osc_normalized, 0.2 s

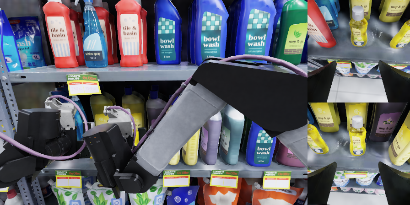R 304 120 -233, 99 6 -11, 6 -100 2, 86. L 299 283 -229, 95 8 -29, 8 -100 -1, 86. Camera -143 5 76, 94 5 -33, 4 -100 -2

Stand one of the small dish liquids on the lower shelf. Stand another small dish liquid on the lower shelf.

done
